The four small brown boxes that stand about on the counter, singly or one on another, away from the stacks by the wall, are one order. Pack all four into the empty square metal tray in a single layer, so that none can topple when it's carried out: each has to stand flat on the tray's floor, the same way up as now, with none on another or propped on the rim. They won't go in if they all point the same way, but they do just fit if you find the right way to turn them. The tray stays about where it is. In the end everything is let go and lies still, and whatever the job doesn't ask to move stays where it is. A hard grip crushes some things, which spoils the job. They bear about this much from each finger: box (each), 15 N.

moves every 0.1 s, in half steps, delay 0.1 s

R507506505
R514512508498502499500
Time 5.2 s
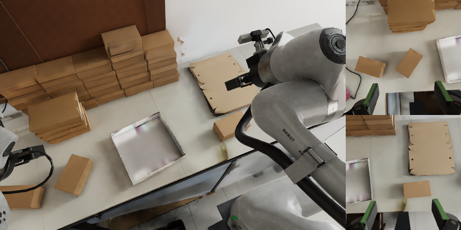C559 R553643365481587546593500538085e597601220 L399645303481589543593502536086e469600170

R532526521494506499500
R549540532492508499500
R565552546490512498500
R575558554489512495500
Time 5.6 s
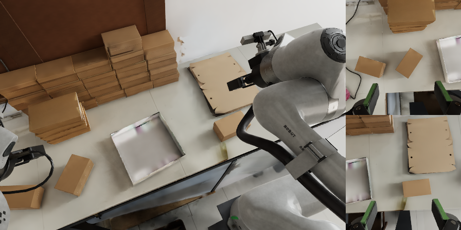C559 R557647367482588543594503534085e595599222 L399645303481589543593502536086e469600170

R575558554489510495500
R576558555487510494500
R576556557487510494500
R579554560488512493500
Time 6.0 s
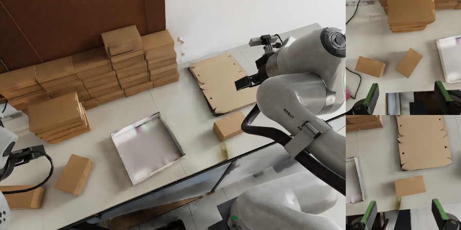C559 R567657372485591538596505527085e592592229 L399645303481589543593502536086e469600170

R561536550492508494500
R563536551492508492500
R567538551492508492500
R576544555490508493500
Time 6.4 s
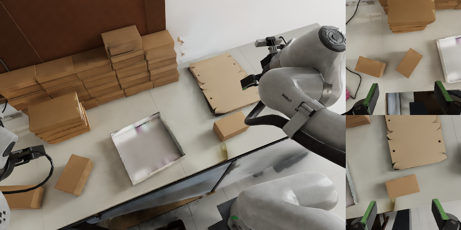C559 R574664378488593535598505522085e590585238 L399645303481589543593502536086e469600170

R563534547492506494500
R565536550492506494500
R568540554491508492500
R576546557491510492500
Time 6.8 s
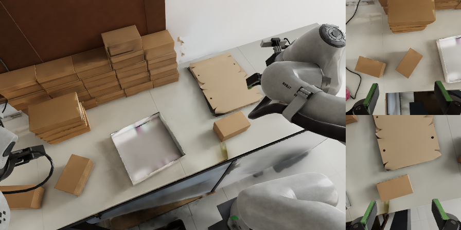C559 R582670383490595531598505517085e588581247 L399645303481589543593502536086e469600170

R563536547492506492500
R566540548492506492500
R569542552491508492500
R578548556491510492500
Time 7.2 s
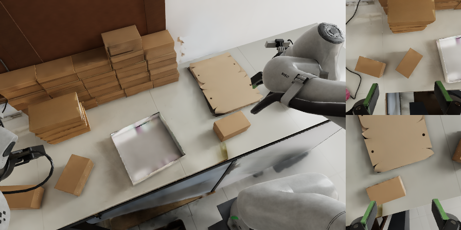C559 R590677387493596527599504511085e587577258 L399645303481589543593502536086e469600170

R563536547492508492500
R565540550492508492500
R566544553492508494500
R573548558492510494500
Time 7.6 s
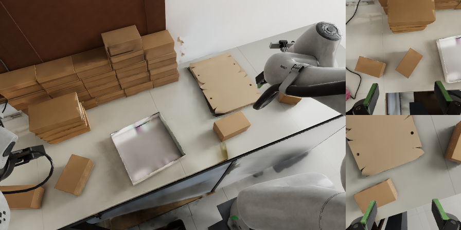C559 R598683392497597522600502506085e585574270 L399645303481589543593502536086e469600170

R559538550493506497500
R560542552493508495500
R560544557493508495500
R568550560492510494500
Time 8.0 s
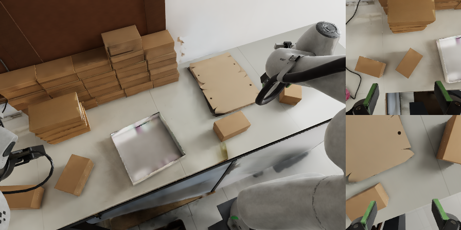C559 R607690397500598518600500500085e583574282 L399645303481589543593502536086e469600170

R554538552493506495500
R558542553493508495500
R560544557493508495500
R570550561492510494500
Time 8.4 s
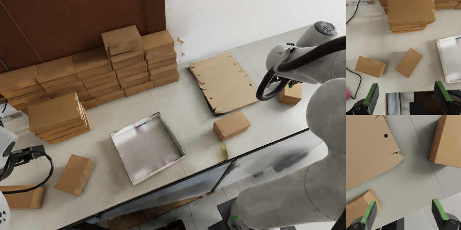C559 R614697402502599514600498495085e581576295 L399645303481589543593502536086e469600170

R558540551493506495500
R562544553492508494500
R564546554492508494500
R573550558492510494500
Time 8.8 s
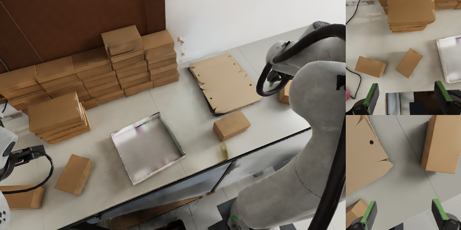C559 R622703407505599510599496489085e579579307 L399645303481589543593502536086e469600170

R558540547493508495500
R560544548492508494500
R559546550491508496500
R566550555491510496500
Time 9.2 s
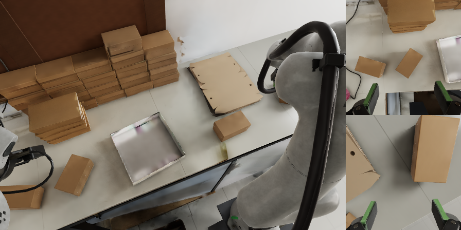C559 R630710412510599506598492484085e578585319 L399645303481589543593502536086e469600170

R553540545492508499500
R554544547492508499500
R551544548492508499500
R550542550492508499500
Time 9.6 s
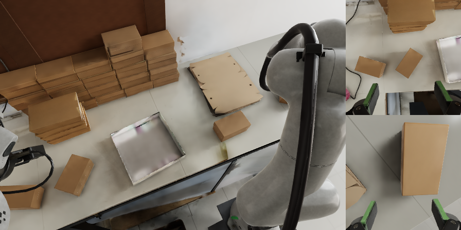C559 R639716417512599502597488480085e578591328 L399645303481589543593502536086e469600170

R547540549494508498500
R538536543494508498500
R532530538496508500500
R522522534496510500500
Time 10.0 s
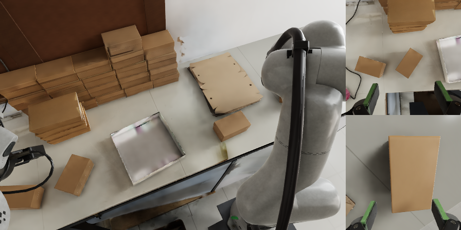C559 R645722421515599498596485478085e579598336 L399645303481589543593502536086e469600170

R516514529497508501500
R513510525499508502500
R511508524498506504500
R510510522498506504500
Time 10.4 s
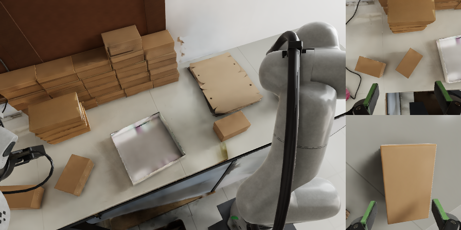C559 R648724423516599497596483476085e580602339 L399645303481589543593502536086e469600170

R512510523498508504500
R509508519499506502500
R505506518501506503500
R504506517500506504500
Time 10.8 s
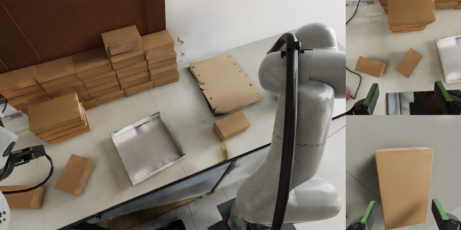C559 R650726424517598496595483475085e581604341 L399645303481589543593502536086e469600170

R500502515500506504500
R501500513500504504500
R499500513
R497500512
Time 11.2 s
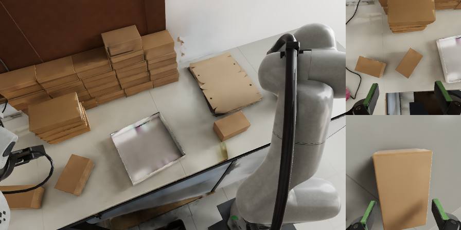C559 R650726425517598496595483475085e581605341 L399645303481589543593502536086e469600170

R497500512
R497498512
R498498510
R499500506
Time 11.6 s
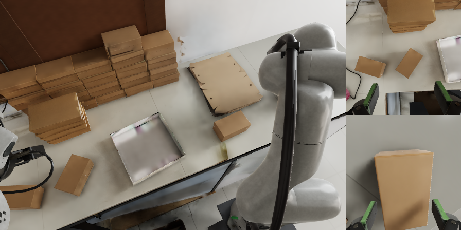C559 R650726426515599496595484474085e581605342 L399645303481589543593502536086e469600170

hold
hold
hold
hold
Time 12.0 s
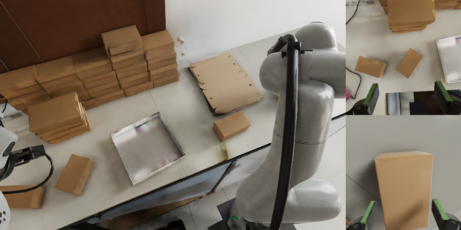C559 R650726426515599495595485474085e582606342 L399645303481589543593502536086e469600170

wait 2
R502504501
R504508502
R506512501
R511516500
R515516500
R518514499
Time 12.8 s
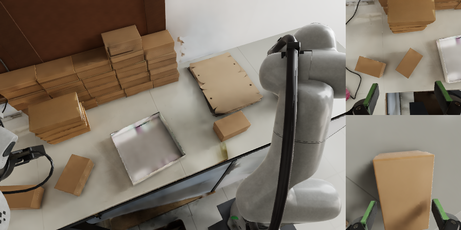C559 R650728426514599495595485473085e582606342 L399645303481589543593502536086e469600170

R517514501502498501500
R514516504503496503500
R509518504505496509500
R507518505506494511500
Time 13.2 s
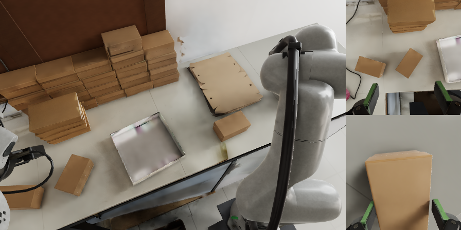C559 R652730425513599495595487471085e584608343 L399645303481589543593502536086e469600170

R507520505506494516500
R505518504507494518500
R503516503506494516500
R503514503504494515500
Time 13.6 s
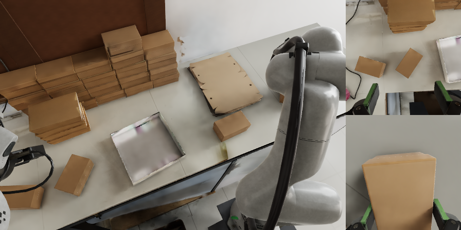C559 R652733425504600498595495471085e588609343 L399645303481589543593502536086e469600170

R501508503504494511493
R500506504502492505493
R501502503501492503495
R499504502502492501500
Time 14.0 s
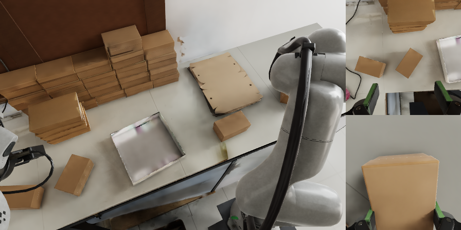C559 R652734426500600499596499471078e591609343 L399645303481589543593502536086e469600170

R500504500500494500500
R500504500500494500500
hold
hold
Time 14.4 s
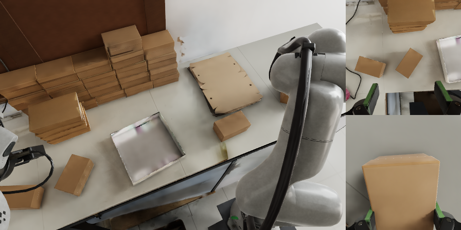C559 R652734426500600499596500473078e591609343 L399645303481589543593502536086e469600170

hold
hold
R500494500
R500486500
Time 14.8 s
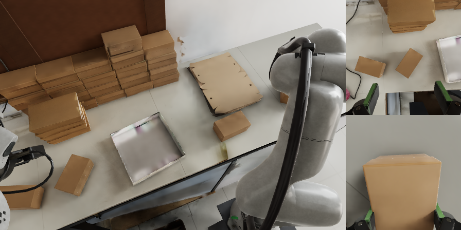C559 R652734426500600500596500474078e591609343 L399645303481589543593502536086e469600170

R500478500
R500470500
R501464498
R501460494
R500454491
R501452487
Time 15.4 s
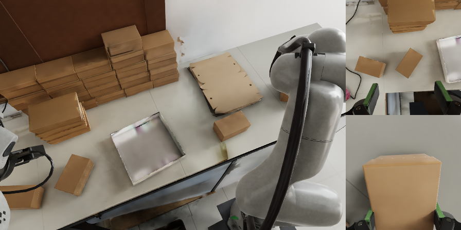C559 R652732427500600500597500474078e591609343 L399645303481589543593502536086e469600170

R501458487
R500464485
R500472485
R500478485
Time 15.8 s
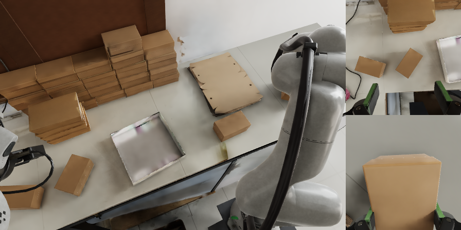C559 R652729428499600501596501474078e591608342 L399645303481589543593502536086e469600170

R501480483
R501480483
R500480485
R499484487
R496492489
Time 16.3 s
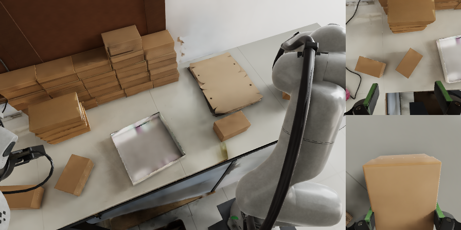C559 R653727427500600500597500474078e591607341 L399645303481589543593502536086e469600170

R493498491
R493502495
R496504498
hold
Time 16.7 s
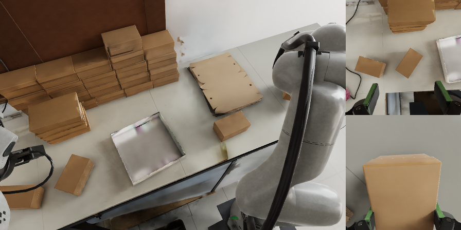C559 R652726425500600499597500474078e590605340 L399645303481589543593502536086e469600170

R503502503
R505500504
R505500504
R505500504
R505500504
R503502503
R503502503
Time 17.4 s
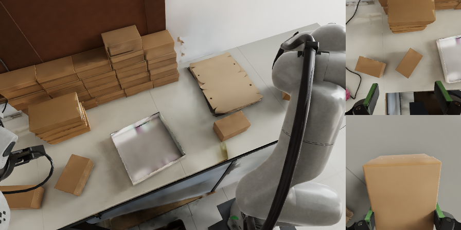C559 R652726425500600499596500473078e590605340 L399645303481589543593502536086e469600170

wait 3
R499492502 L498504499
R497484501 L494508498501496498500
R473472493502502501500 L490514498500494496500
R446464483502506501500 L487518499500492496500
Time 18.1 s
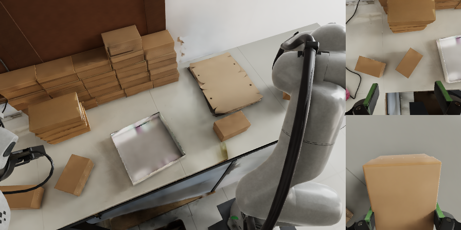C559 R652725426501600500596499473078e589604339 L399646302482589542593502537086e469600171

R421462472499508502500 L485522500501490494500
R405464463499510502500 L482524501501488492500
R398468458499510502500 L482526501501488492500
R400470454500512500500 L480528502501486492500
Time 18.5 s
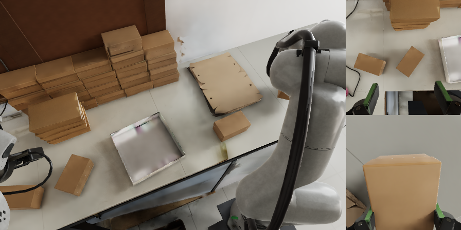C559 R640721424500600499595500469078e584599336 L396649301482590540592500540086e469598172

R401472451500512500500 L480530502502486490500
R403472452502512501500 L478532501502484490500
R428478460502508501500 L483524504501488492500
R430478461502508501500 L483526504502486490500
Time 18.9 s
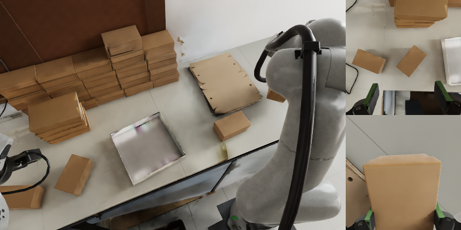C559 R626718419500600499593499464078e579592329 L394653301483591539589497545086e469596174

R428476460502510501500 L481530505502484490500
R418474458500512500500 L477534503503482488500
R434478467502508501500 L481528503504486491500
R429476467502508501500 L480532502502484490500
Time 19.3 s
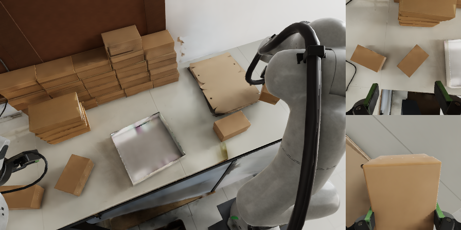C559 R615716415501600499592499460078e576588324 L391658300484591537586495551086e469594177

R428476465502510501500 L480534502502482490500
R419476461502512501500 L475540502503480488500
R436478468502508501500 L481532503502484490500
R431478468501508503500 L479534504503484488500
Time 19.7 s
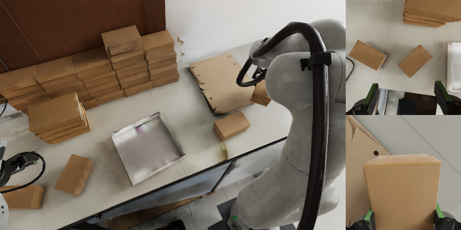C559 R604714412501600499590499456078e573584318 L388663299484592536582492557086e468591180

R429480467501510503500 L477536503503482488500
R420480463502512501500 L473540501501480487500
R437482470502508501500 L478532501502484490500
R430484470502508501500 L477534503502482490500
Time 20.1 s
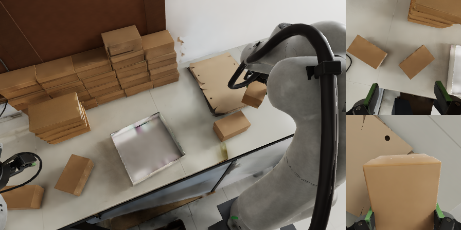C559 R594713408501600499588499453078e572581313 L384668299486593534577489563086e467588184

R427484468502510501500 L477536503502482490500
R417486466502512501500 L473542501500480489500
R431488472502510501500 L480532502502484490500
R428488471501508503500 L477534503502482490500
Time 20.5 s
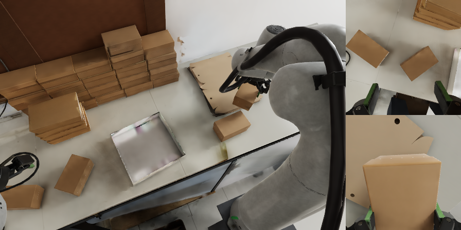C559 R583712404501600499586499449078e571579308 L381673298487594533572486568086e464585189

R426490470501510503500 L475536502502480490500
R416490468501512503500 L471540501500478489500
R434490476502508501500 L478532501500482491500
R431490474502508501500 L475534502500482491500
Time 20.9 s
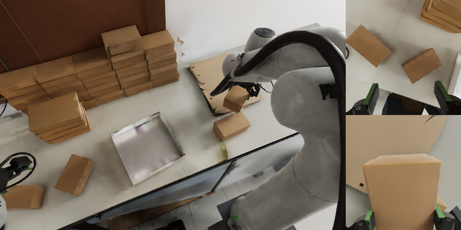C559 R572711400500600499583499445078e570578304 L378679297489594531566484574086e461582193

R427492473502510501500 L472534503500482491500
R416492468502512501500 L468538504500480489500
R433492473502508501500 L474528504501482492500
R431492474502508501500 L472530505501482492500
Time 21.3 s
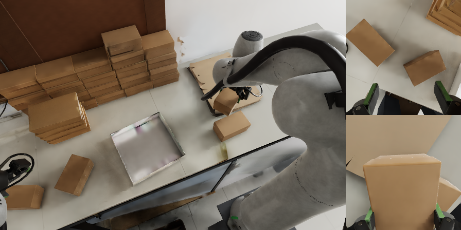C559 R560711396501600500581499441078e569577302 L375685296490595529559482578086e458579198

R429492473499510502500 L469530506500480491500
R420492469499512502500 L465534505500478491500
R436492477500510500500 L470526504499482493500
R432494475500510500500 L467530505499482493500
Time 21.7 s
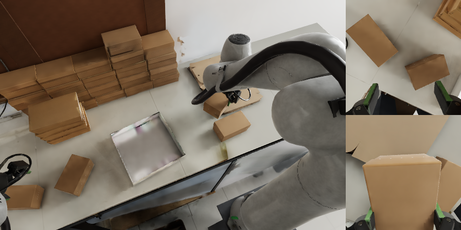C559 R550711393500600500578499438078e568576300 L372690296491596527552481583086e454577204

R429496473500510500500 L465532505500480491500
R418496469502512501500 L463536506500478491500
R434496476502508501500 L467528505501482494500
R432498475502508501500 L467530505499482493500
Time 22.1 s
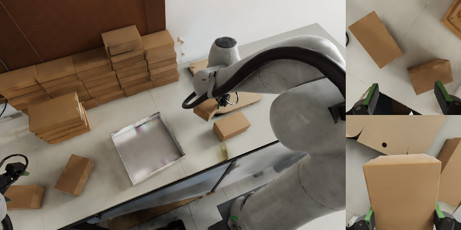C559 R538712389501600500576499434078e566576299 L369695295492596526545480587086e449575209

R431498474499510502500 L467532505499480493500
R421500472499512502500 L463538504500478491500
R436498477499510502500 L469530506499482493500
R430502476500510500500 L467532505499482493500
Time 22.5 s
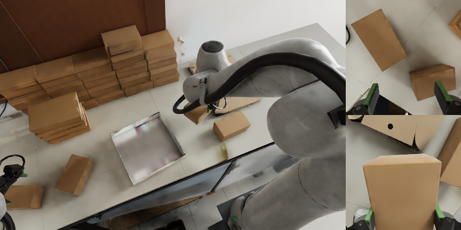C559 R528712385500600500573500432078e564576298 L366700294494597524537480591086e444574215

R425504476500510500500 L466532507499482493500
R415508474500512500500 L465536506499480493500
R434508482500510500500 L470528509500484496500
R430510485498510499500 L470530509498482495500
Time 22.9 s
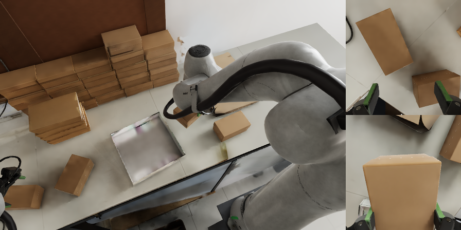C559 R517712380500600501570500428078e562576297 L362705293495597522530480593086e440573221

R425512487498510499500 L469532511498480495500
R412514486498512499500 L467536510499480493500
R427512492498510499500 L471528511500484496500
R421514492498510499500 L472528510500484496500
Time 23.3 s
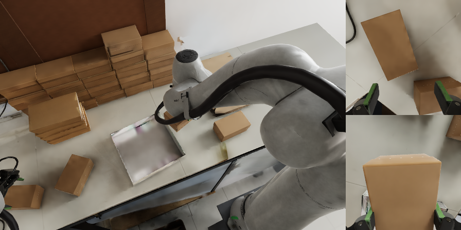C559 R507713376500600501567500425078e559577297 L359710292496598520522481596086e435574226

R417516490498510499500 L473528512500484496500
R407516488498512499500 L472530510500482496500
R423514493498510499500 L476524511499486497500
R419514491498510499500 L474524510499486497500
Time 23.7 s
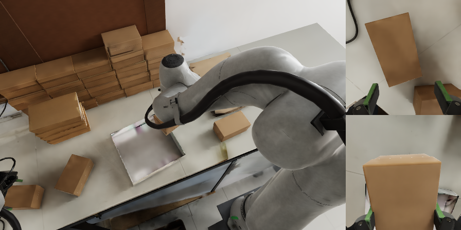C559 R496714372500600501563501423078e555578298 L357714292497598519515482597086e431574232

R416516492498512499500 L474524510499486497500
R405516487498512499500 L472526510500484496500
R423514493498510499500 L476520509499486497500
R420516489496510498500 L478520510499488497500
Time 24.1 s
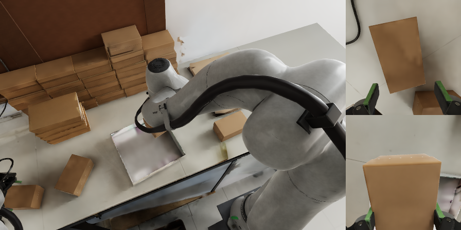C559 R485715369500600501560501420078e551580300 L354718291498598518509482598086e428576236

R415518489496510498500 L478518510499488497500
R406518485496512498500 L477518512501488498500
R424516489496510498500 L480514511500490500500
R421518485494510498500 L480516511500490500500
